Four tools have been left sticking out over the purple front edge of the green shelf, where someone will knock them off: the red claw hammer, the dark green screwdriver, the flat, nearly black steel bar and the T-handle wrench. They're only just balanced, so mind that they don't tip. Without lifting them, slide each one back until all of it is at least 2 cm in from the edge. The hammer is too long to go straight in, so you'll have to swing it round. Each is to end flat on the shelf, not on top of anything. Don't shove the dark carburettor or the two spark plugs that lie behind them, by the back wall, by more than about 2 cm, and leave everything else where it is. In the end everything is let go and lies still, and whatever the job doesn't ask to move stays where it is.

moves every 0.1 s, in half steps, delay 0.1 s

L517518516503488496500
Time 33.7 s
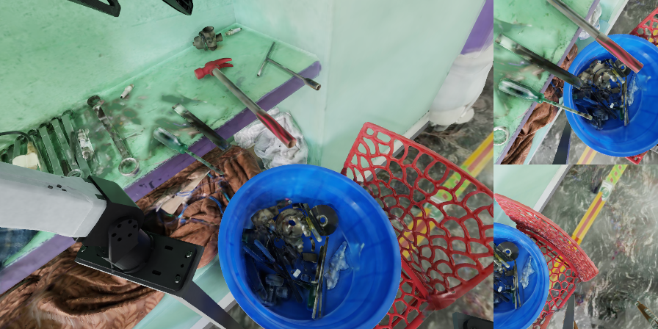C550 R605527310514588546595502469098 L468528333514588545595501470098

L536534533504476494500
L535538534504474496500
L533540540505466497492
L535540548509462496492
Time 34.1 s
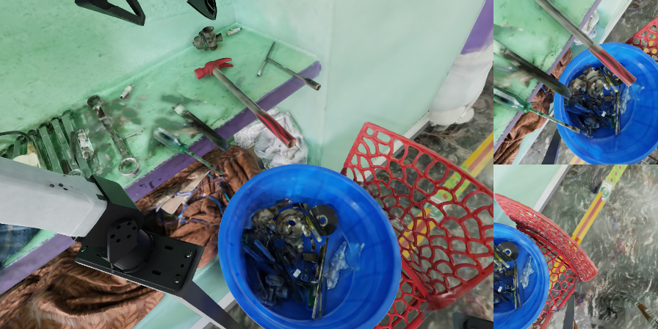C550 R605527310514588546595502469098 L475533337514587547597497477097

L527534542509464496500
L527534547509460496495
L534528555511456495495
L524522544510466497500
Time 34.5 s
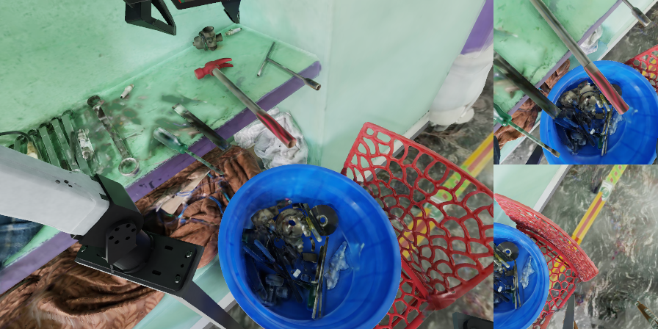C550 R605527310514588546595502469098 L483540345508585552600493496087

L524522548510464497494
L530514557513460494494
L526510548511466495500
L533504553514464493494
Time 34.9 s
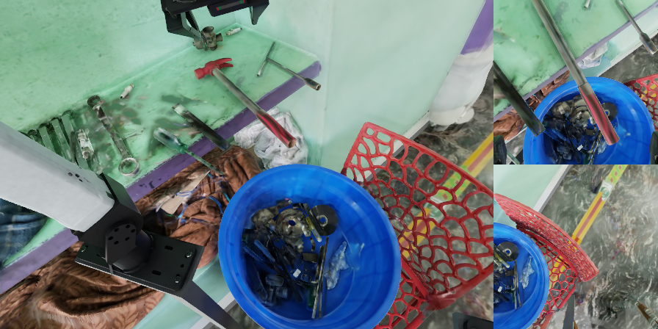C550 R605527310514588546595502469098 L487545351501585553599493511082

L539492561519460488494
L533488553517468489500
L534496555515466490494
L540492563519462488494
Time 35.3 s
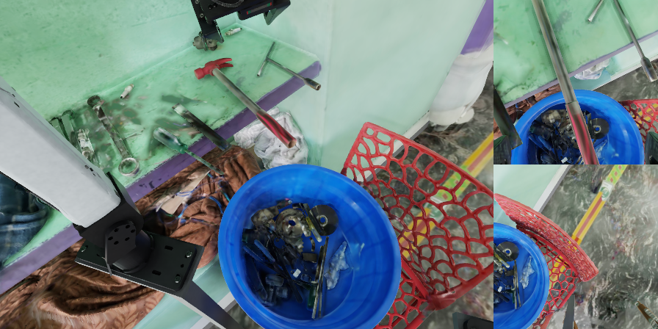C550 R605527310514588546595502469098 L493549359493584554595489528073

L534490555517468489500
L532498551516468492494
L532490551518468491494
L533490553518468491500
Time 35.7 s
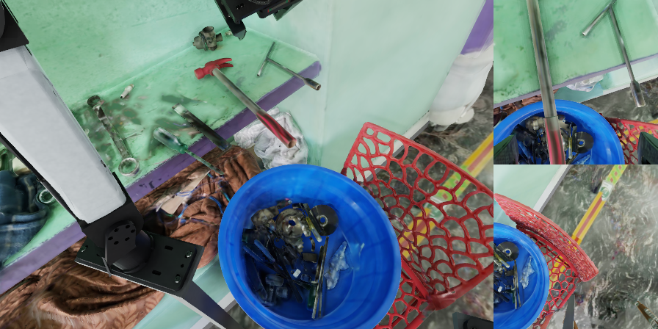C550 R605527310514588546595502469098 L498552366489582556590485540067

L520492537515476495500
L515490531513478496494
L514486529512480496494
L515488531512482496500
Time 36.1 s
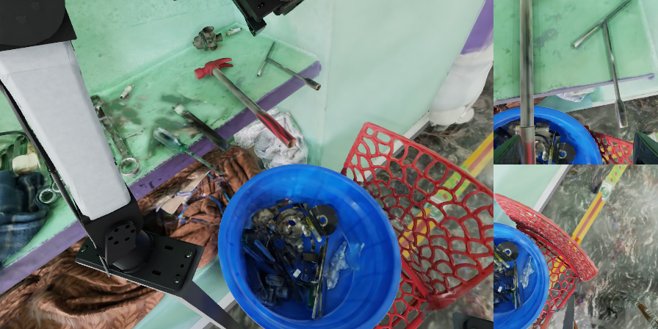C550 R605527310514588546595502469098 L503553372485580558583479551060

L513492527511484499500
L510490524511486499500
L510490524511488499500
L509490522509488500500
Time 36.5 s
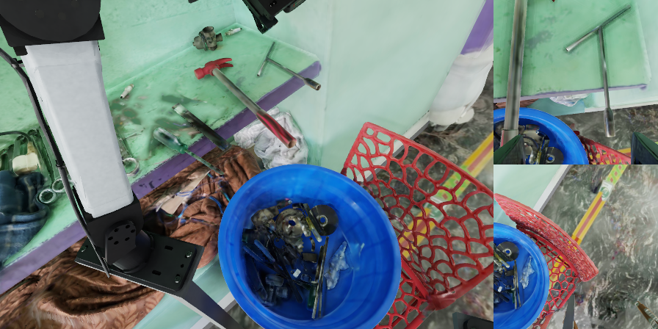C550 R605527310514588546595502469098 L505554374483580558580477555060

L509490522509488500500
L505490520509490500500
L501488515508492503500
L497486513508496503500
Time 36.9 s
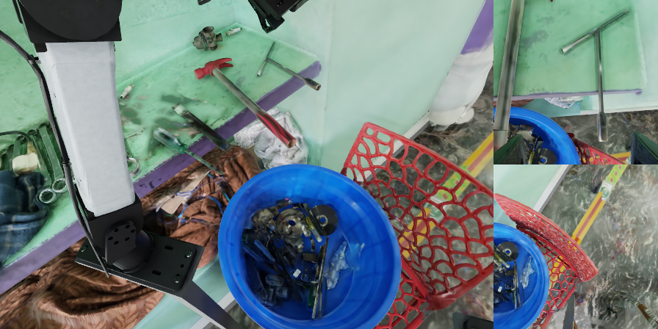C550 R605527310514588546595502469098 L507555376481579558577476559060

L500486513508496503500
L498488510506498504500
L496488511508498503500
L499488512508498503500
L496488511506498504500
L496488511506498504500
L498488510506498504500
L498488510506498504500
L498488510506498504500
L498488510508498503500
L498488510506498504500
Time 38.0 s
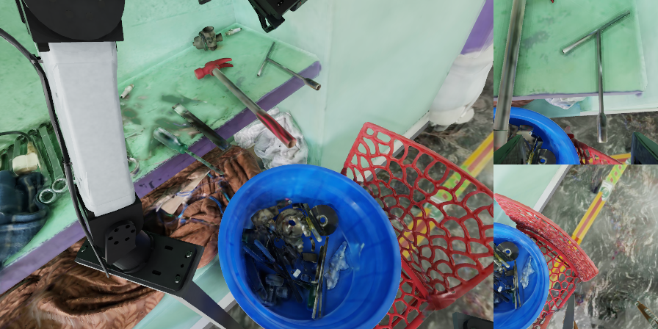C550 R605527310514588546595502469098 L507554376480579558577476559060

L498490510506498504500
L500490509505498502500
L499492507
L499492507
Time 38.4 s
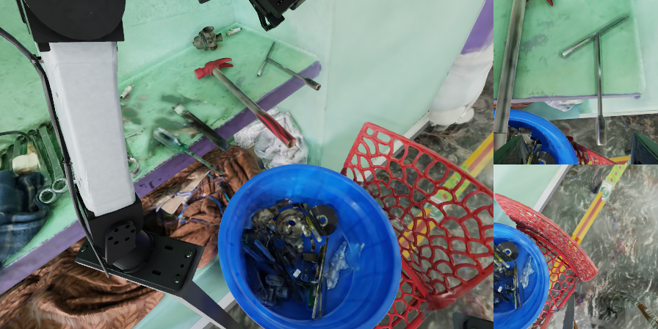C550 R605527310514588546595502469098 L507554376480579559577475559060

L499492507
L499492507
L499492507
L499492507
L499492507
L498494505
L497498504
L499498503
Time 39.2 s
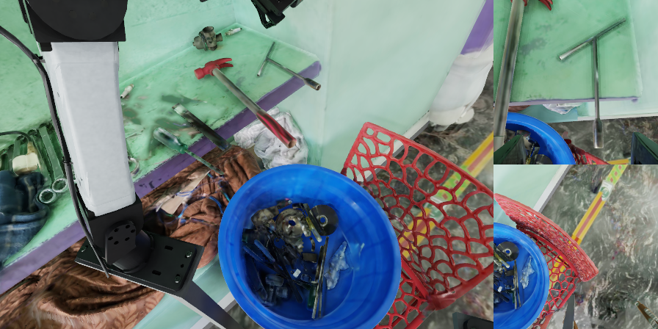C550 R605527310514588546595502469098 L507553377480577560577475559060

hold
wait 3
L503522521501500502495
L507544541500500504495
L509562554501500506500
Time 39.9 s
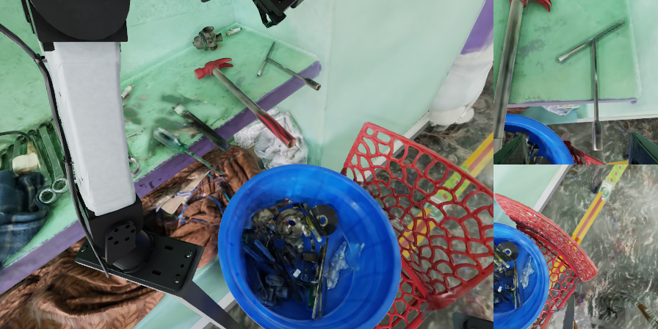C550 R605527310514588546595502469098 L508554379480577560576474559057

L505570560498502510494
L502568559498502510494
L502566559499504512500
L505564560500504509495
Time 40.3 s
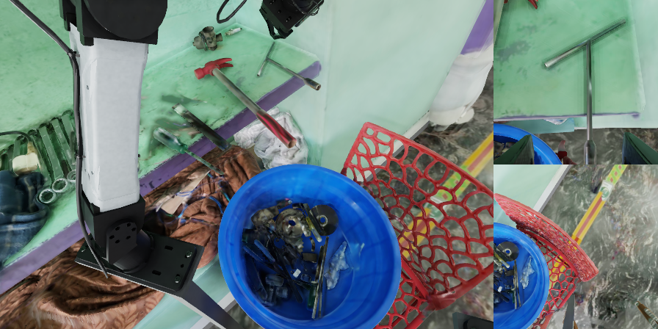C550 R605527310514588546595502469098 L510568389476576560576476561051

L506558562500504509495
L507556564500504509500
L506558562500504509494
L505562560500504509494
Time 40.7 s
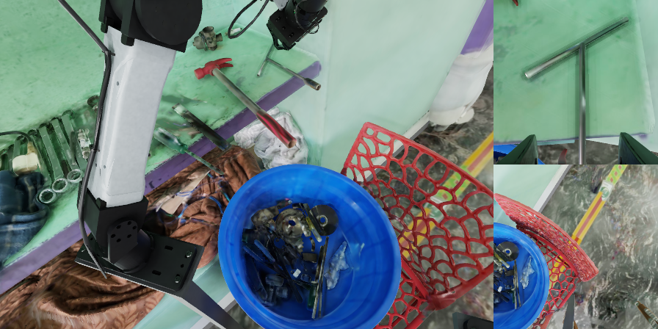C550 R605527310514588546595502469098 L511578399474575560577479561043

L505562555502504508500
L502560544501504506500
L497554530500504504500
L495544521500504504500
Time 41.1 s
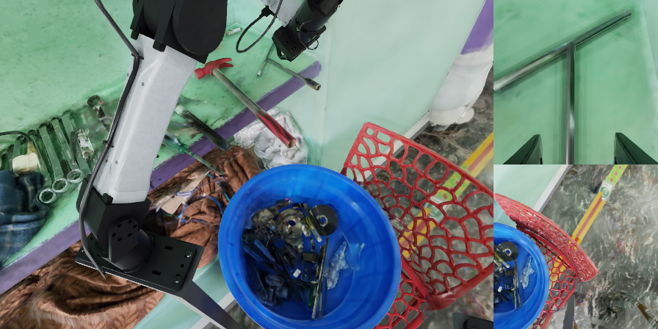C550 R605527310514588546595502469098 L512589406472574561577479560041

L495528512500504504500
L489534505496504506495
L487540502495504507495
L484548499495504507500
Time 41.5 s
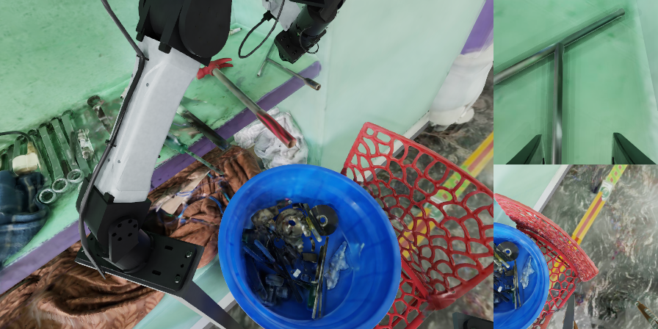C550 R605527310514588546595502469098 L513590409474573563577477559038

L482550495493504508500
L482548495493502508500
L483544497493502508500
L483544497495502507500
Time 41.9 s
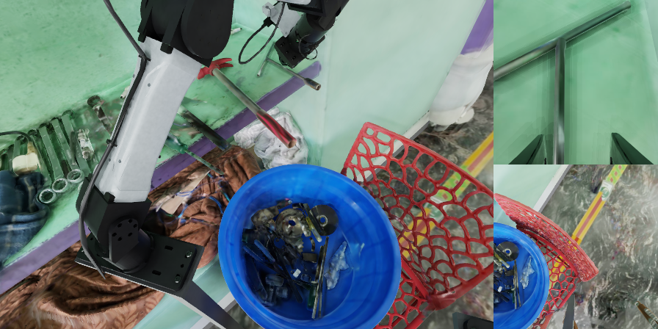C550 R605527310514588546595502469098 L513594409474573563577477559037

L482542495495502507500
L484536495493504508500
L484530495493504508500
L486526494494502505500
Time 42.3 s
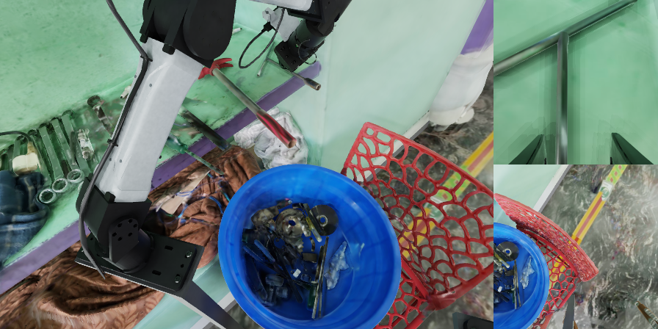C550 R605527310514588546595502469098 L513596409473573563577477559037

L486526494494502505500
L486526494494502505500
L486526494494502505500
L486526494494502505500
L486526494494502505500
L489520496496502504500
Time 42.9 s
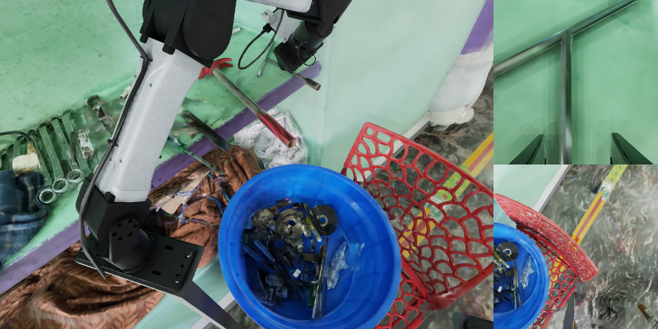C550 R605527310514588546595502469098 L511598409472574562578479559037

L495512498
L499506498
L501504497
L501504497
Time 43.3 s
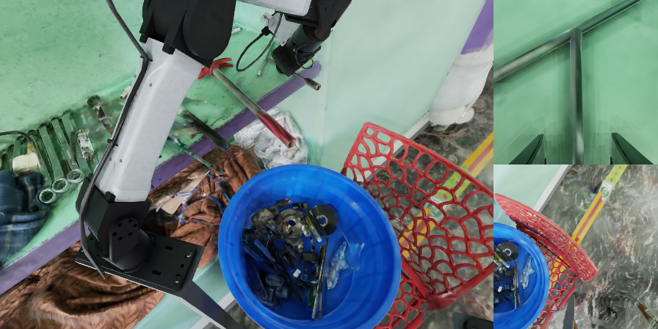C550 R605527310514588546595502469098 L511599409472574561578481559037

L501504497
L501504497
L501504497
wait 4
L503508501500502500495
L504516500500502500495
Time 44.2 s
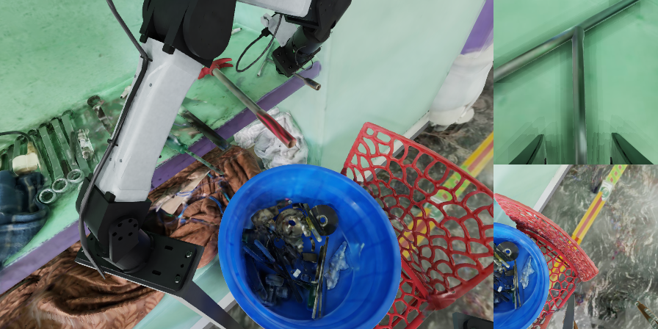C550 R605527310514588546595502469098 L511600409472574561578481559035

L503524501498500501492
L502530499498500501494
L502528499497500499478
L502528495496500500480
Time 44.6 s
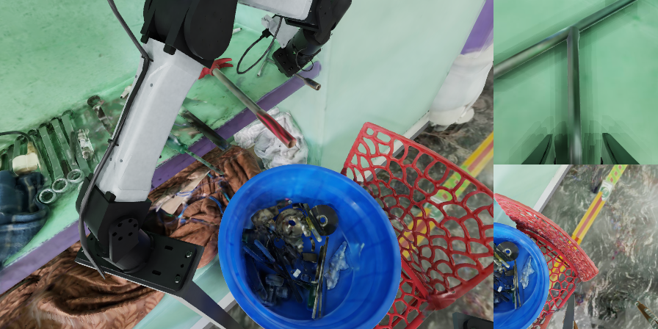C550 R605527310514588546595502469098 L511600410472572563578479558015

L501526493494500501492
L501524493494500501500
L501524493494500501500
L501524493494500501500
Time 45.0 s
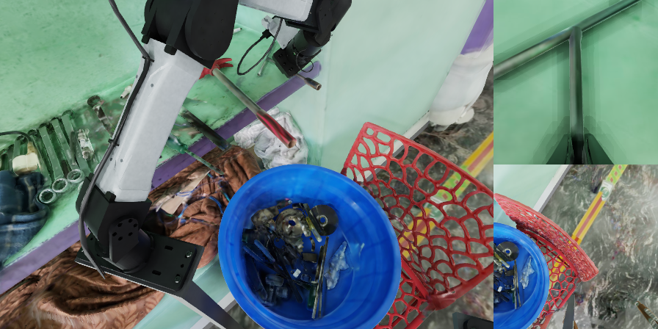C550 R605527310514588546595502469098 L511601410472572563578479559009

L496504500489502496500
L492486506485502492500
L483482524485502487500
L476482543488500484500
L464484562492500484500
L458484574495500485500
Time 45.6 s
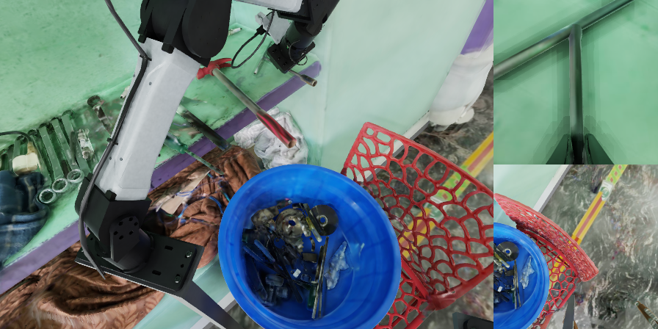C550 R605527310514588546595502469098 L508600413475578558578480560009

L471484554497500490500
L472484556500500491500
L469486560501500493500
L467486559502500495500
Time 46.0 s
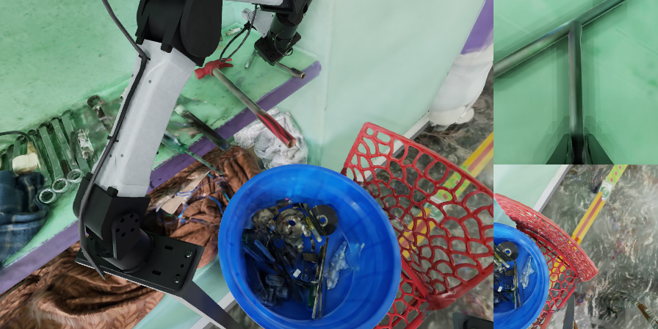C550 R605527310514588546595502469098 L502600422478580556576478561009

L465486555500498496500
L468486547
L475488544503498496500
L478488537
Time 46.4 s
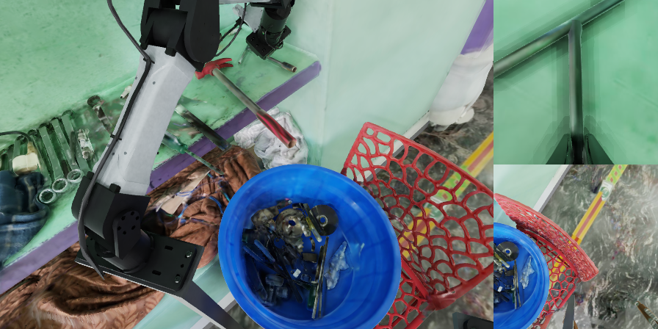C550 R605527310514588546595502469098 L497600430479581555575477562009

L480488532
L482488527
L481488525
L484488521
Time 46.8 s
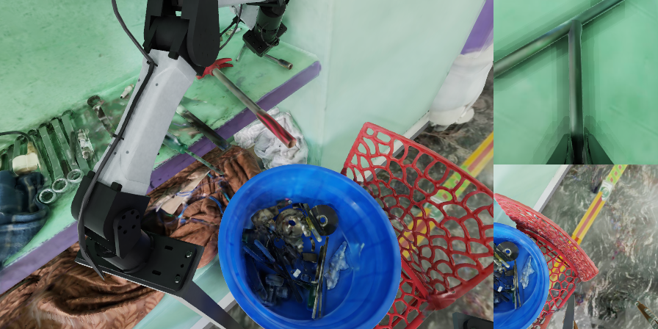C550 R605527310514588546595502469098 L495600433479581555575477562009

L487494515
L489500510
L490502507
L490502507
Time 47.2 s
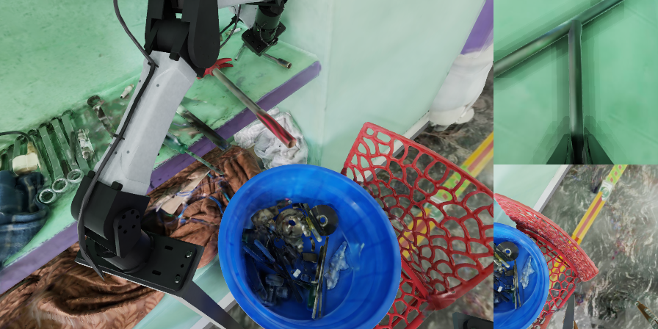C550 R605527310514588546595502469098 L495600434479580556575476562009

L491502504
L491504504
L491502504
L490504503
L491502504
L490504503
L490502503
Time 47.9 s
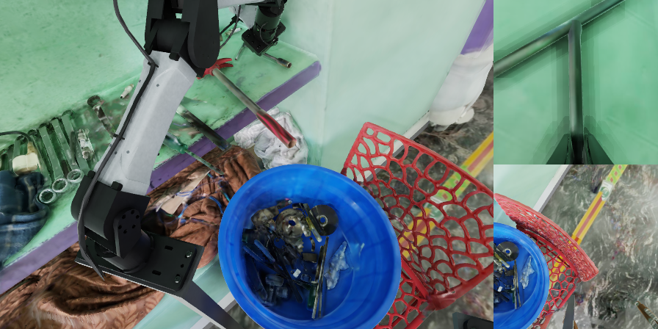C550 R605527310514588546595502469098 L495600434479580556575476562009

L490504503
L490504503
L490504503
L490504503
L490502503
L490502503500498500526
L490502503500498500526
L491500504502498499514
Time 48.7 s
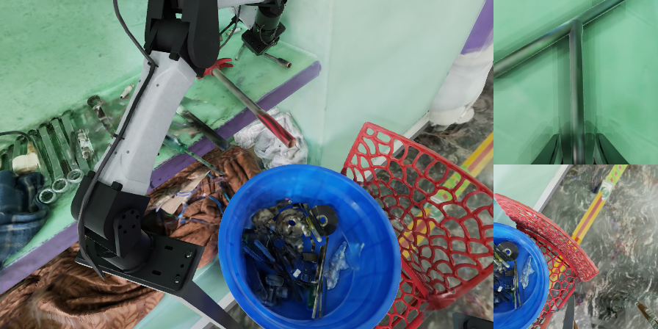C550 R605527310514588546595502469098 L495600435480580557575475561033

L487504497
L487504497
L488506495
L490470498501498497500
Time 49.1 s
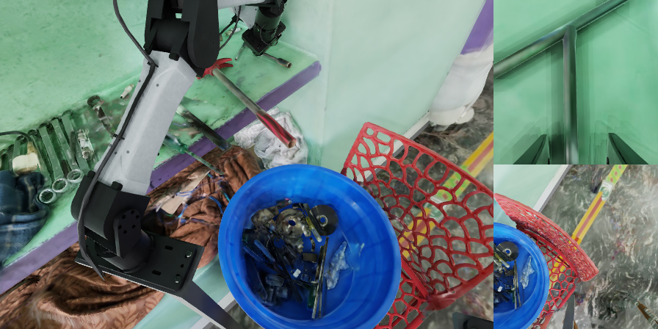C550 R605527310514588546595502469098 L495600435480579558575474561033

L492434502508498494500
L494408496513498491500
L493382490519498488500
L494380470520500490505
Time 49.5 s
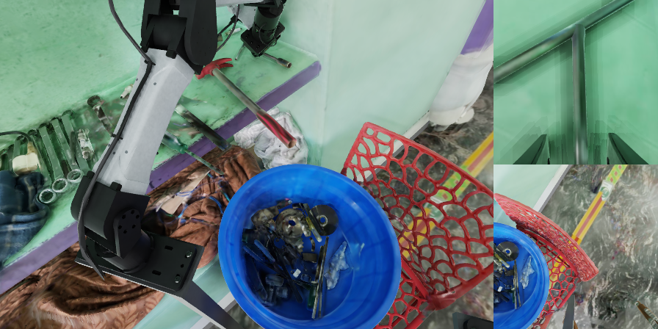C550 R605527310514588546595502469098 L494599434479579557575475562033

L490384447517502494505
L491400437513504498500
L492418430510504502500
L497430426511506504500
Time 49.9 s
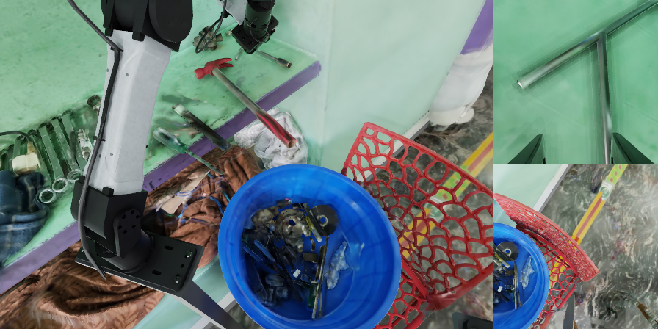C550 R605527310514588546595502469098 L490592425480578559575473561038

L496436419512506505500
L498434445513504503500
L494432447513504505509
L491434440513504505509
